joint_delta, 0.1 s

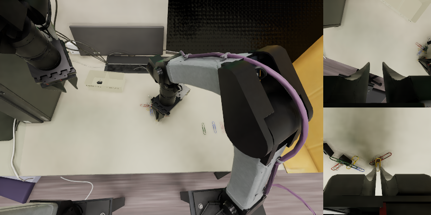R joints 26 118 79 -52 0 72, 306 -41 13, -1 0 -100, -72 -70 1, 8. L joints -6 90 90 -70 -11 -26, 320 215 213, 36 15 -92, 38 -93 -1, 27. Camera 57 -5 544, 48 -8 -87, -7 -100 5

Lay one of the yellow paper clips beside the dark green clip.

R511478555425521479494 L500500500500500500499
